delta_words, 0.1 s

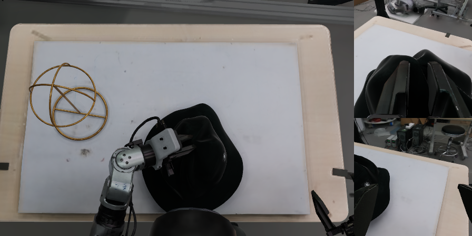R 313 770 59, -35 27 90, 93 3 36, 82. L 38 861 168, 89 33 32, 35 -2 -94, 14. Camera 1074, 0 97 25, 100 0 0

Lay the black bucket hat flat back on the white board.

L right 8 down 24 near 13 tipaway 1 cw 2 tipright 1 close 14
